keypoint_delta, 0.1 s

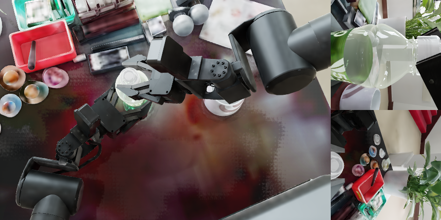R -74 658 212, -85 50 18, 21 -1 98, 40. L -61 792 219, 71 17 69, 70 0 -72, 62. Camera 874, 0 98 22, 100 0 0

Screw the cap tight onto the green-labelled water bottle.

R488501467512501581539502549 L500501499472502528530502470
